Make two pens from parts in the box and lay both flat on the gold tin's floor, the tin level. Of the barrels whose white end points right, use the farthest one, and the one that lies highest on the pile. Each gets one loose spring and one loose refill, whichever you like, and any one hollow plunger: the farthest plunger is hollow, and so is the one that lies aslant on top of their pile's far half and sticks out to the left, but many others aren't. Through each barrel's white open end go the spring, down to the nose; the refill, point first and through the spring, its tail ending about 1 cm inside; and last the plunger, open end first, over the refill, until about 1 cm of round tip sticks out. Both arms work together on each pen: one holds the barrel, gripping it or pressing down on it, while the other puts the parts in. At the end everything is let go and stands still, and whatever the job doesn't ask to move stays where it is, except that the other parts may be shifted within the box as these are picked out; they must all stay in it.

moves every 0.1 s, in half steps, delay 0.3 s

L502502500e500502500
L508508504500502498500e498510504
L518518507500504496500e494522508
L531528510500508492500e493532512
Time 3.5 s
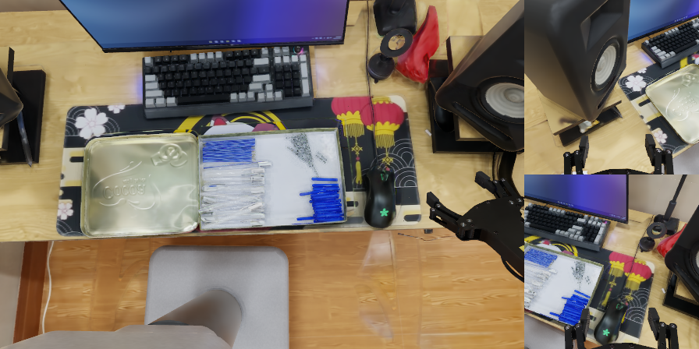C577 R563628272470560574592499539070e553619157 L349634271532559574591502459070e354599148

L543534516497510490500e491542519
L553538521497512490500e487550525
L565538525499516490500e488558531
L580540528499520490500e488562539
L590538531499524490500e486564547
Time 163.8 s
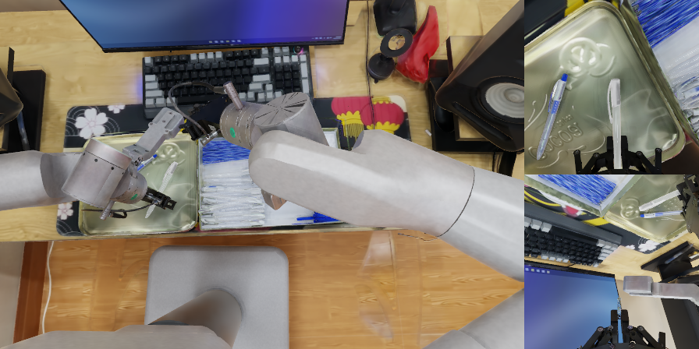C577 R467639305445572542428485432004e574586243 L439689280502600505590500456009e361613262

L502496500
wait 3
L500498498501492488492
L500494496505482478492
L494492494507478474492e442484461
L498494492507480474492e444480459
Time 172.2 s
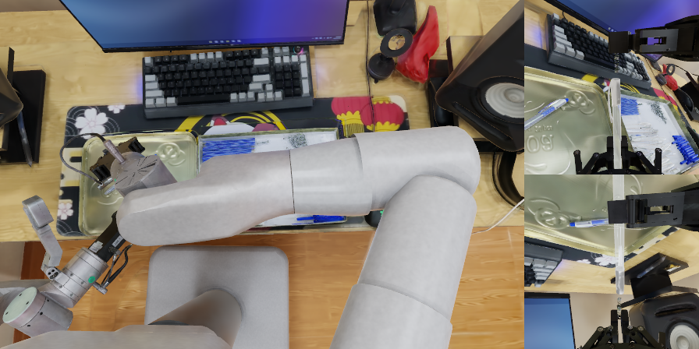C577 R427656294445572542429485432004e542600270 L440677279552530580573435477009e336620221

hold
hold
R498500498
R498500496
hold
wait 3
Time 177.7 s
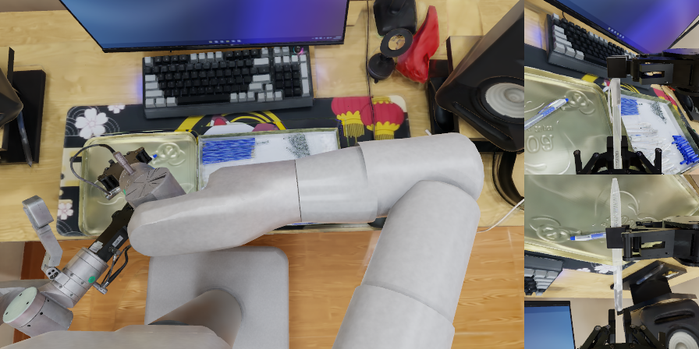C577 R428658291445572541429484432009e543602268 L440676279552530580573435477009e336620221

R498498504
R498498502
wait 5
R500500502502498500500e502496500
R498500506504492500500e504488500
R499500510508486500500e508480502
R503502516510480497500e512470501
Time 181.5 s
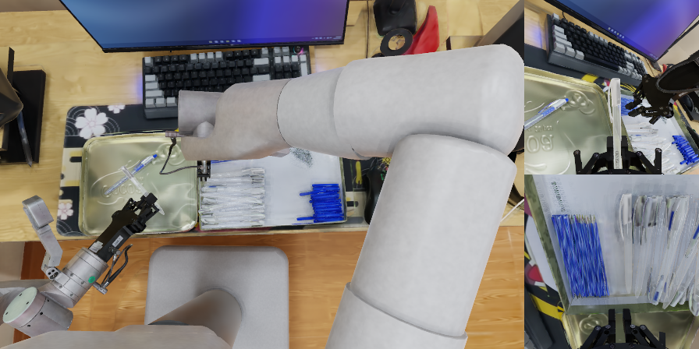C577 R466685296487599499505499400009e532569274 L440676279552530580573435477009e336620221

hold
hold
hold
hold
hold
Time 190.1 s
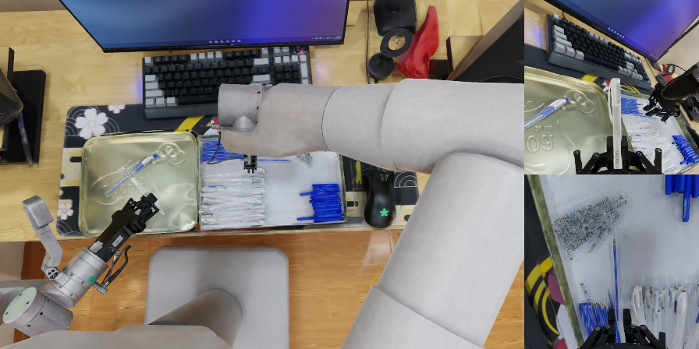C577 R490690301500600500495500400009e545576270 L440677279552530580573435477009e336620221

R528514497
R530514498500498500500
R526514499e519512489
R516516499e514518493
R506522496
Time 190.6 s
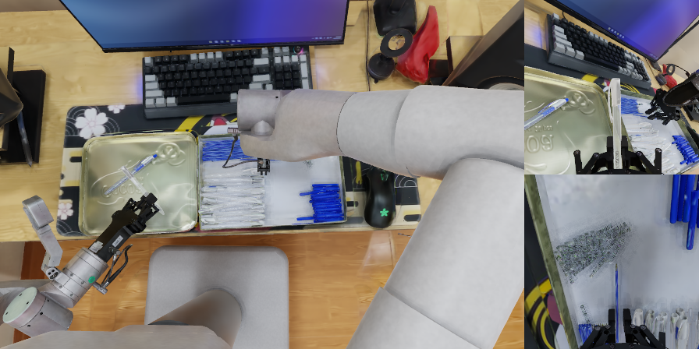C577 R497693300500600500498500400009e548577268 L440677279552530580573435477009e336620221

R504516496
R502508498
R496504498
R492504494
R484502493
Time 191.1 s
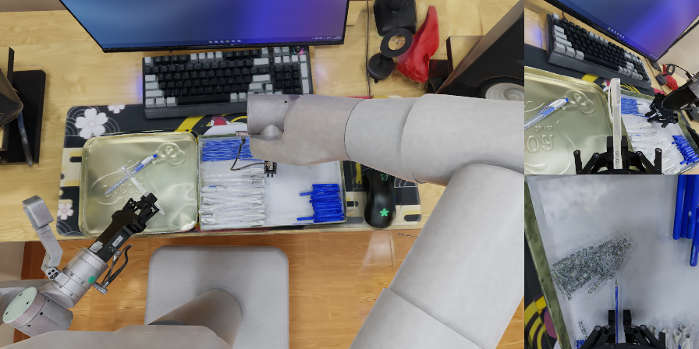C577 R499696300500600500498500400009e549579268 L440677279552530580573435477009e336620221

R478502493
R476504495
R478504497
R488506499
R494508498
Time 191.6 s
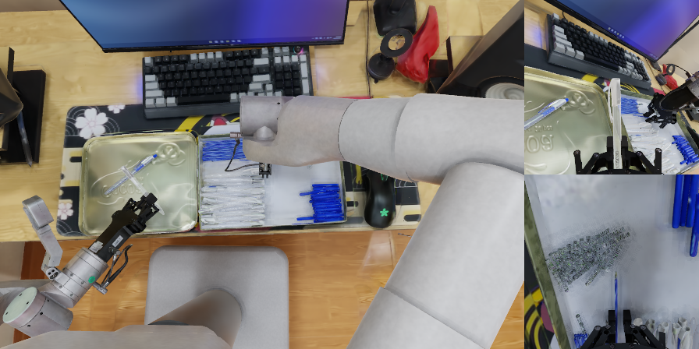C577 R495696299500600500498500400009e548580268 L440677279552530580573435477009e336620221

R500506498
R500506498
R500506498500498500495
R500506498500498500495
R502506498500498500495
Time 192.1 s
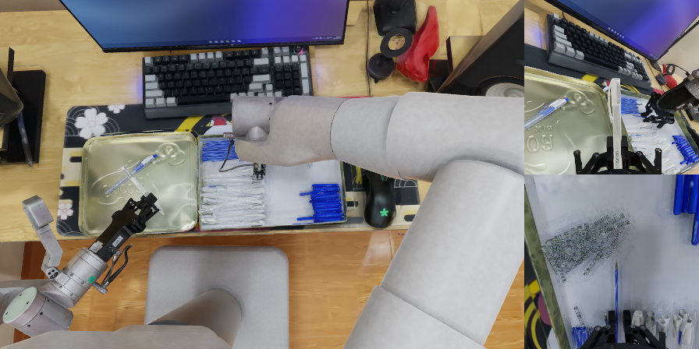C577 R493696300500600500498500400009e547581269 L440677279552530580573435477009e336620221

R502504500
R502504498
R502504498
R502492498500500500508
R502480498
R502468500
R502466504
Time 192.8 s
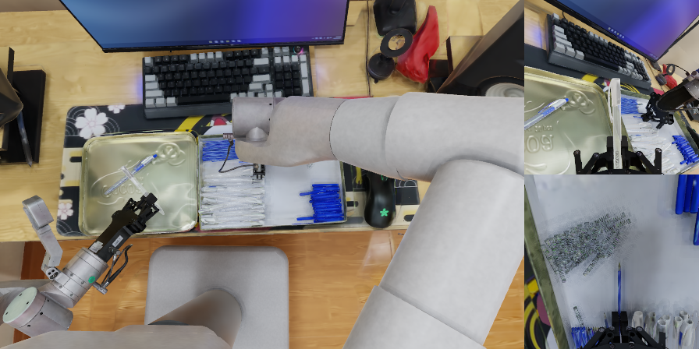C577 R493697299500600500499500400001e547580269 L440677279552530580573435477009e336620221

R500466504
R500466502
R500468502
R500480504
R500492502
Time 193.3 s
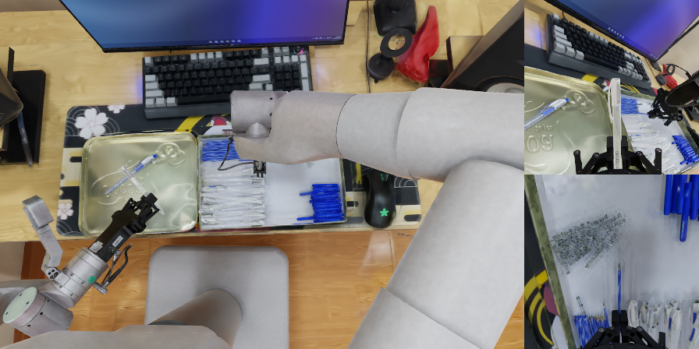C577 R493690299500600500499500400001e548577268 L440677279552530580573435477009e336620221

hold
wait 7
R482494499500500508500e502498498
R440478495505504528500e515492489
R392450494511508550500e531488478
R368420497513516563500e540486470
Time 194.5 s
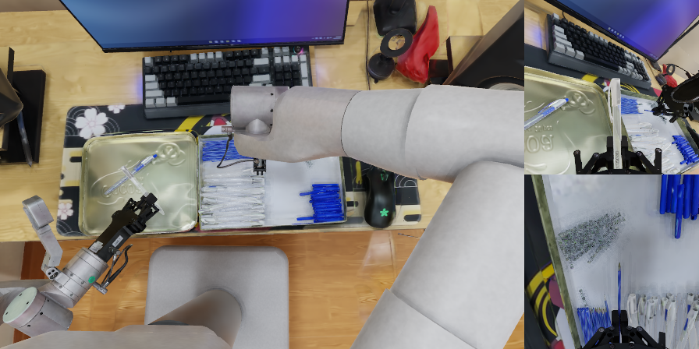C577 R492687299498600500498500400002e550574266 L440677279552530580573435477009e336620221

R370398507516524567500e544486466
R400398511513526557500e538488468
R444428509508520536500e527492477
R480468505505508514500e511496489
R496492500
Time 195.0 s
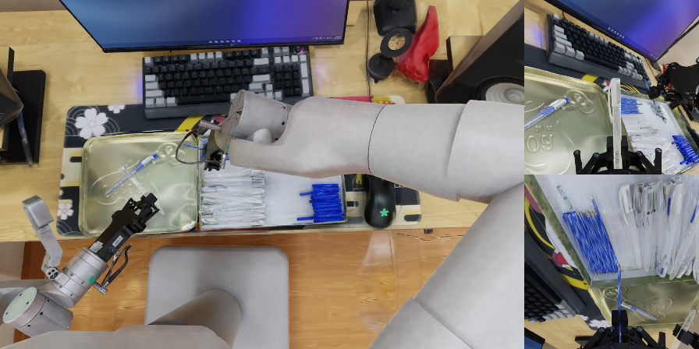C577 R462668299450585516480506402002e557572261 L440677279552530580573435477009e336620221

hold
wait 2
R492496502500502502500e498500502
R468486508500506508500e489502511
R437472513503512516500e475504521
R413464515503516520500e464506530
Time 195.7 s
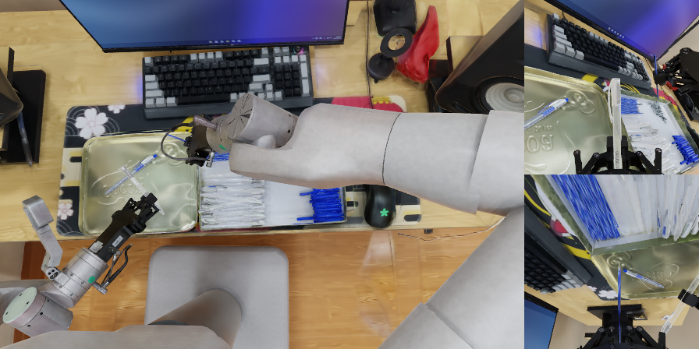C577 R460663300446582520475507403002e559571260 L440677279552530580573435477009e336620221

R398458511501520522500e454508537
R394456508497526522500e446510539
R398460501493530520500e440510539
R407468493489530517500e438512535
R421478482487530513500e440514531
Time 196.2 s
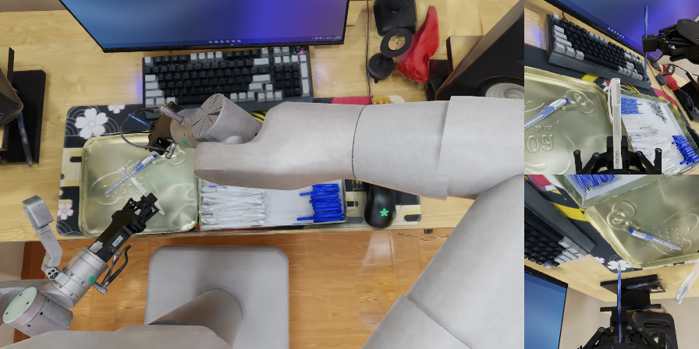C577 R440653305438571532456502410002e550572266 L440677279552530580573435477009e336620221

R437486477484528509500e443514527
R452496471484522505500e451514521
R467500474488516501500e461512516
R479502479492510500500e474508509
R487502489e486504505
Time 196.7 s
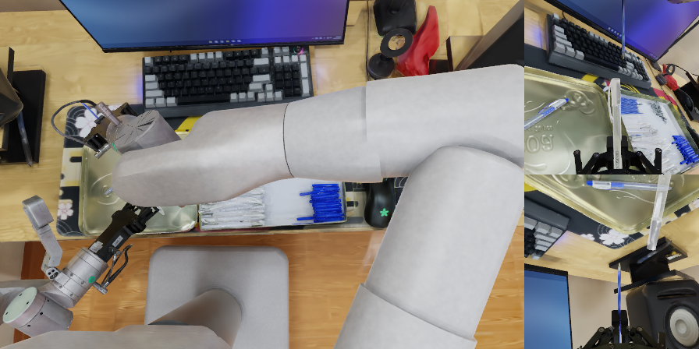C577 R424647304441569541435489425002e539574272 L440677279552530580573435477009e336620221

R494504494
R498504496
R498504496
hold
hold
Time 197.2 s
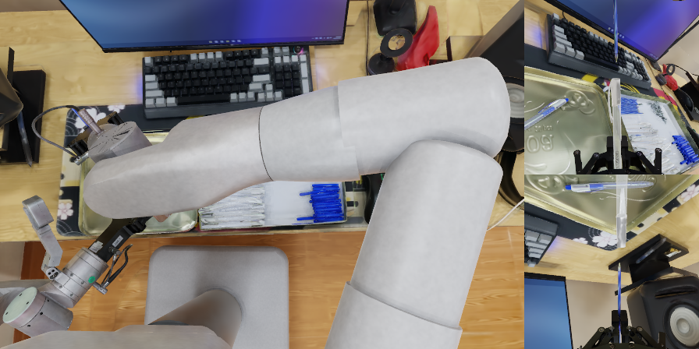C577 R421647301443570542430485430002e534576274 L440677279552530580573435477009e336620221

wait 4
R504506496
R507510490
R511514485
R511516487
R513518485
R513518485
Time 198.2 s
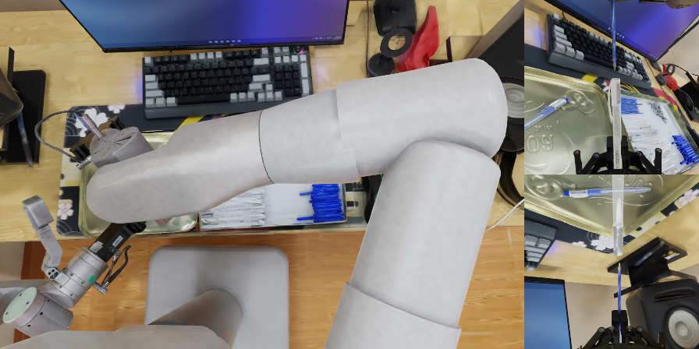C577 R421649299443571542430485430002e534577274 L440677279552530580573435477009e336620221

R513518485
R511514487
R511514487
R509512489
R510512491
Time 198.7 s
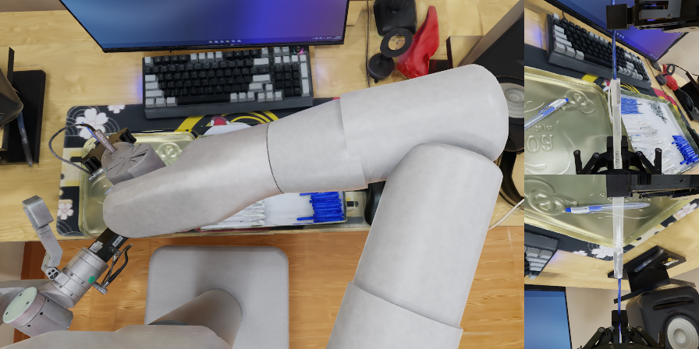C577 R424653295443571542430485430002e536579274 L440677279552530580573435477009e336620221

R510510491
R510508491
R508508494
R506506496
R506506496
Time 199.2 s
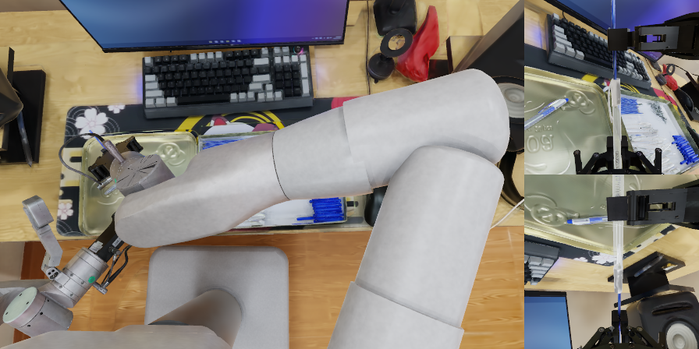C577 R426656293443571542430485430002e537580273 L440677279552530580573435477009e336620221

R506504496
R506504496
R504504496
R504504496
R504504496
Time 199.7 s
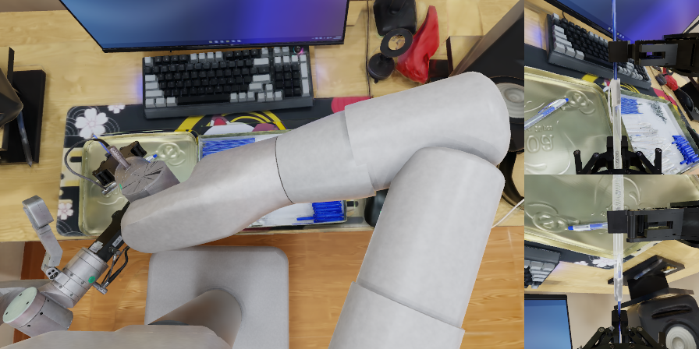C577 R427658292443571542430485430002e538581273 L440677279552530580573435477009e336620221

R504504498
R506504498
R506504496
R504504496
R504504498
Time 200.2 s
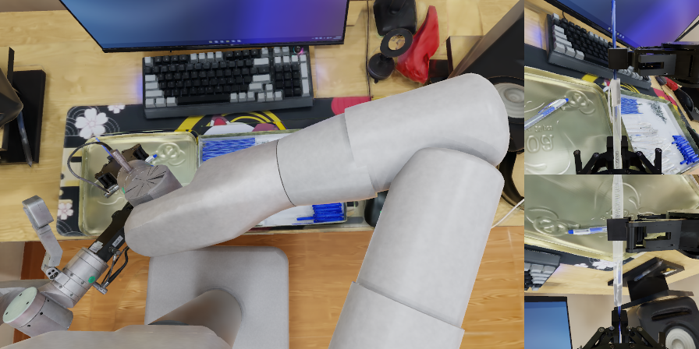C577 R427659291443571542430485430002e538581273 L440677279552530580573435477009e336620221

R504504498
R504504496
R504504496
R504502498
hold
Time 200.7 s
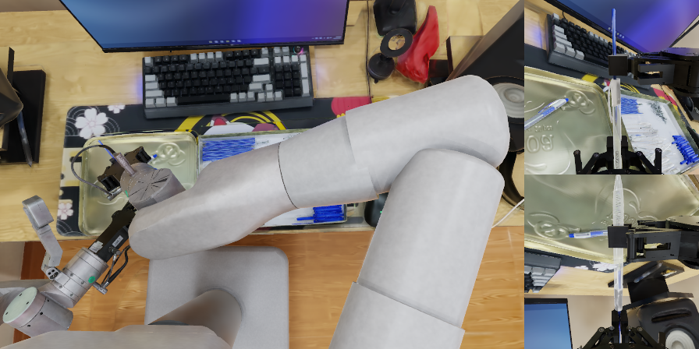C577 R428660290443571542430485430002e538582273 L440677279552530580573435477009e336620221

hold
hold
R502498502500500500514
R502498500500500500511
R500498500500500500507
hold
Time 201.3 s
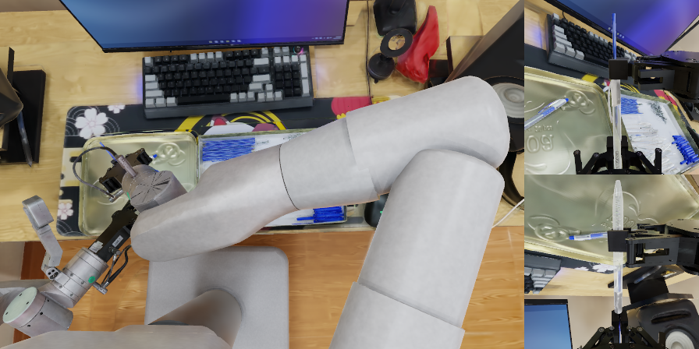C577 R428660290443571542430485430003e538582273 L440677279552530580573435477009e336620221

hold
hold
R496490506
R491480513
R489476517
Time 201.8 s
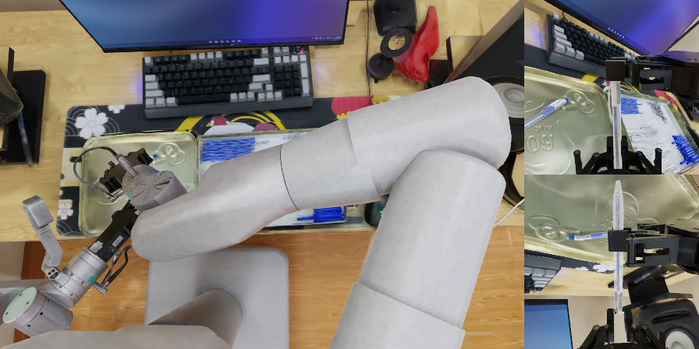C577 R429660290443571542430485430012e538582273 L440677279552530580573435477009e336620221

R490484509
R496494504
hold
hold
hold
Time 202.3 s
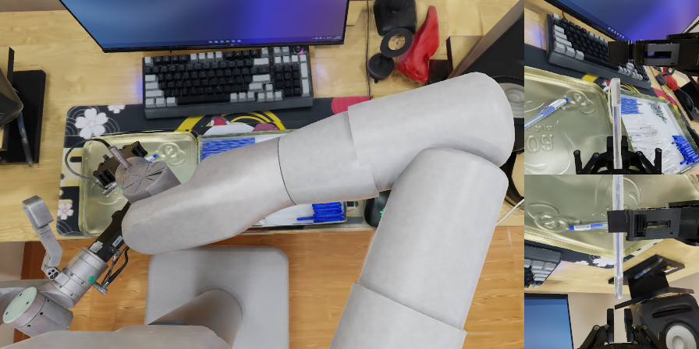C577 R427657292443571542430485430012e539580273 L440677279552530580573435477009e336620221

R500498502502498500500e502496500
R506496508506492500500e512492495
R517494515510484499500e527486489
R531492522514480499500e543478480
R545494522518476497500e553474471
R561498515518470495500e560470465
R574506506516468491500e564470457
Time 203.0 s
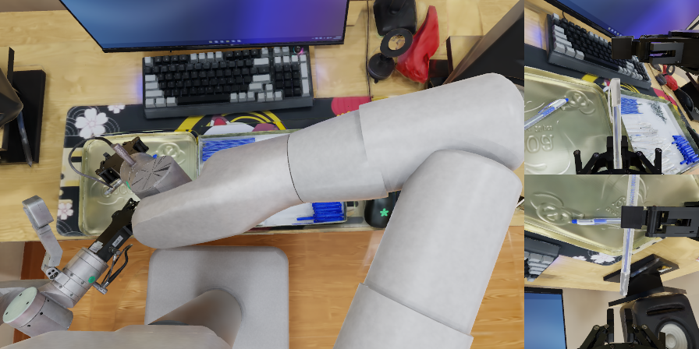C577 R429655294438568540438490422012e543578270 L440677279552530580573435477009e336620221

R586512501513468485500e566472452
R594520491509470481500e561476449
R599524485507472480500e559480447
R601528479503474480500e553484447
R595526479501480480500e547488449
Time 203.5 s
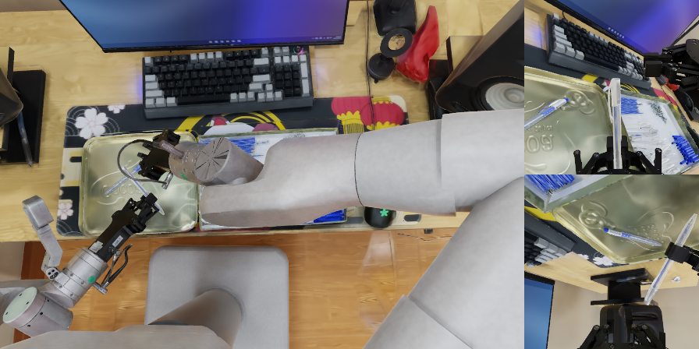C577 R444657294434569530462504407012e555572262 L440677279552530580573435477009e336620221

R583522480499486482500e538492456
R561516481497490488500e528494466
R537510488498494494500e517498479
R516504495e508500492
R504500500
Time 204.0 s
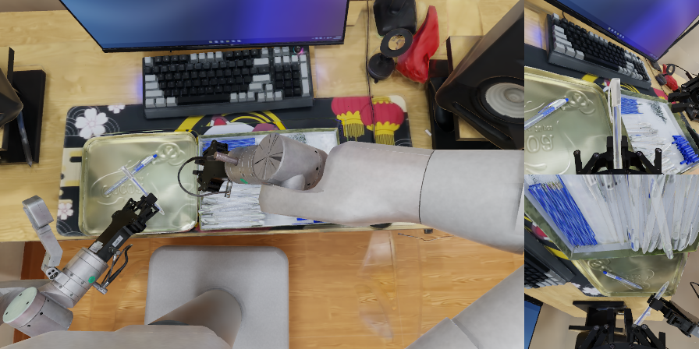C577 R468665287442580517484509402012e566569251 L440677279552530580573435477009e336620221

hold
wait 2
R510508495500496494500e500500500
R535530488497488482500e498498502
R569552480494480468500e494498506
R605568476492476454500e492496508
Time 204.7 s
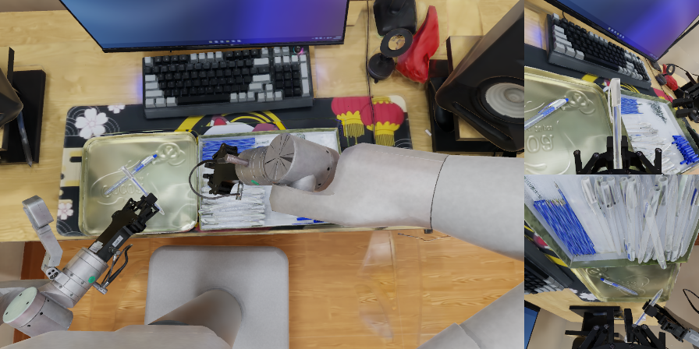C577 R470666286444581515487509401012e568568249 L440677279552530580573435477009e336620221

R631568479489478445500e491496511
R643556486487482443500e489496513
R638540493487488449500e489496511
R614524500492494458500e492496508
R572510502495496472500e494498506
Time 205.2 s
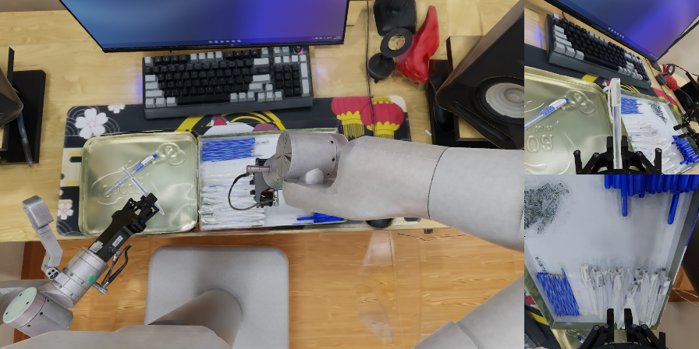C577 R498681281480598500508501400012e567568251 L440677279552530580573435477009e336620221

R528504500497498488500e496500504
R504502500
hold
hold
hold
